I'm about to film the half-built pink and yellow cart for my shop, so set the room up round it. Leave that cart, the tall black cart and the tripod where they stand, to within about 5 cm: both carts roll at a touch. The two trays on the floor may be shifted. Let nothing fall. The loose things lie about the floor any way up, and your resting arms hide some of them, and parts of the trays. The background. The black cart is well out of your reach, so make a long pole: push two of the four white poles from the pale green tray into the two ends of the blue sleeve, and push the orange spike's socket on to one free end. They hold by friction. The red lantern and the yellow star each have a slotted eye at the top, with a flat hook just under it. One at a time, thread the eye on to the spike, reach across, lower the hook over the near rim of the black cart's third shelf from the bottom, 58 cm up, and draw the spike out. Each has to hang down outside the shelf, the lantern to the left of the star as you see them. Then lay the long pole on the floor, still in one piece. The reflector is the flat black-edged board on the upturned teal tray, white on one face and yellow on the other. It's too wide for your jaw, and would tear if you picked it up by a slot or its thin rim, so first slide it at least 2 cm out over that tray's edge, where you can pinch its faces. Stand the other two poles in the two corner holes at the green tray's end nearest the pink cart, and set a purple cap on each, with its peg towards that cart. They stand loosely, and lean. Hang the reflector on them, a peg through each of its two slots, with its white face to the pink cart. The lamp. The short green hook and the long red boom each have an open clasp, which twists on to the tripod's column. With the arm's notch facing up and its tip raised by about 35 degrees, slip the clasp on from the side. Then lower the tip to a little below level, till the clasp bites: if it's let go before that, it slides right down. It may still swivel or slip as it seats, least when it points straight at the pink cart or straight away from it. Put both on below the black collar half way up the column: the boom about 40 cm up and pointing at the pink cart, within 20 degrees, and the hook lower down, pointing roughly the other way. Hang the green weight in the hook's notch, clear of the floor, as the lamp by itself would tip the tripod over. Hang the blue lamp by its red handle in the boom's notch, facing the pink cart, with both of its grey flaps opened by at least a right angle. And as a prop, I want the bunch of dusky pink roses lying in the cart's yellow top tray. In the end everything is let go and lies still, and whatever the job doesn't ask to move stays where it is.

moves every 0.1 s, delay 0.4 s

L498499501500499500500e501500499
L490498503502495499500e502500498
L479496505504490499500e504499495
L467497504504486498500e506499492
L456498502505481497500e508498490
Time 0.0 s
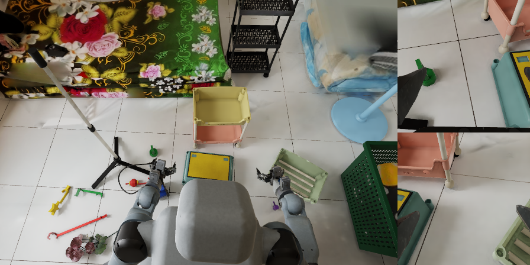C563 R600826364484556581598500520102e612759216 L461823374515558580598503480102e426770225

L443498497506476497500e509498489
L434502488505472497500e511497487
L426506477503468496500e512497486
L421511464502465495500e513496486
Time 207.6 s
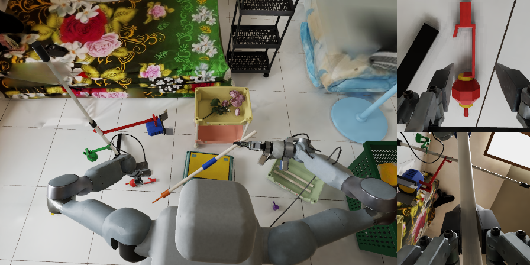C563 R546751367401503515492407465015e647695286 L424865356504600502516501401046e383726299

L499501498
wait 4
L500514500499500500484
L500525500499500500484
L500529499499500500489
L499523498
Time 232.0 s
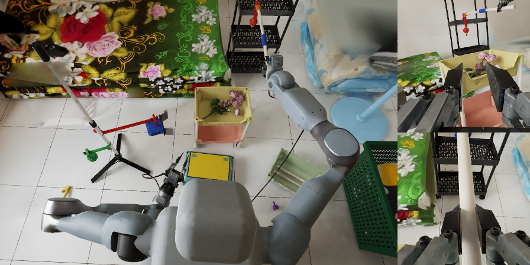C563 R594743467508557582599487499015e619679323 L491766359543491590590512458026e380732283

R500507500
R500506499
R501505499
R501504499
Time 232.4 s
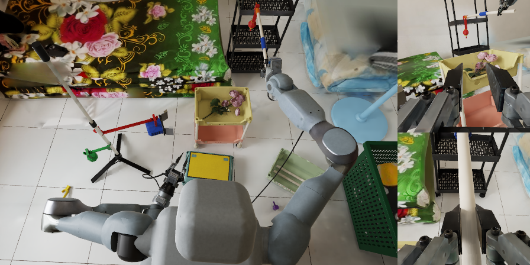C563 R594746467508557582599487499015e618679324 L491766359543491590590512458026e380732283

R501504499
R501504499
R501504499
R501503499
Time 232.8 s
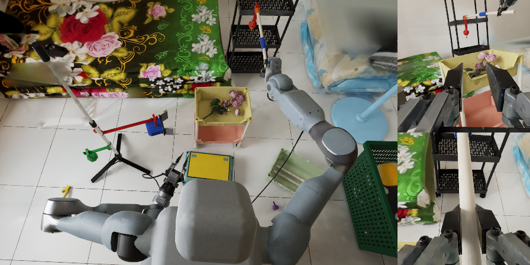C563 R594746467508557582599487500015e618680324 L491766359543491590590512458026e380732283

hold
hold
hold
R500501493
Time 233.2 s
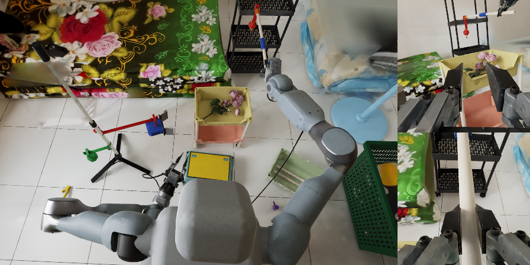C563 R594747467508557582599487500015e618680324 L491766359543491590590512458026e380732283

R500501487
R500500484
R500498484
R499499484
R499499484
R499499482
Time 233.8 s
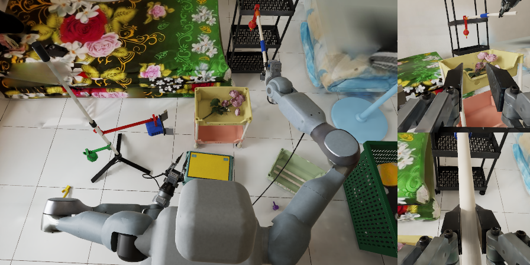C563 R594749463508557581599487499015e621680322 L491766359543491590590512458026e380732283

R499498482
R499498488
R499498490
R500498490
